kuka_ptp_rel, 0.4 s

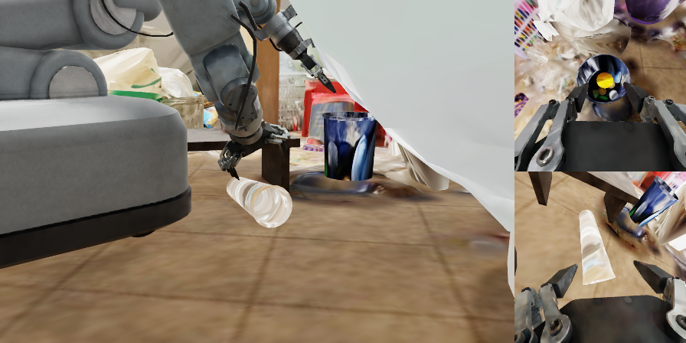R joints -126 50 30 100 -19 19 -1, 148 -290 104, 65 36 -67, 74 -51 44, 101. L joints 13 -71 44 -79 -60 40 -10, 572 -135 237, 44 -52 -73, -75 -66 1, 64. Camera -665 -1102 339, 69 70 -21, 71 -70 1

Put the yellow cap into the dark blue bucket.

R: GRIP(101.3)
L: PTP_REL {A1 -1.12, A2 0.38, A3 1.31, A4 -0.14, A5 -1.36, A6 -0.61, A7 -0.63}
L: GRIP(64.8)
